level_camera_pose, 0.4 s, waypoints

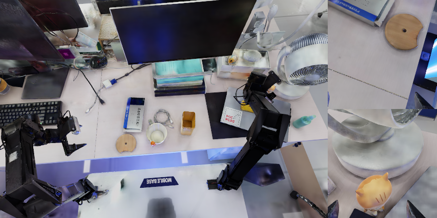R 517 793 464, 79 47 38, 44 -2 -90, 66. L -373 734 202, 56 79 25, 42 -1 -91, 87. Camera 890, -2 91 40, 100 2 0
R629698366579547538544498410066 L407683301556579525542499409087

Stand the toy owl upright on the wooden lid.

R636704370579548539545498411066
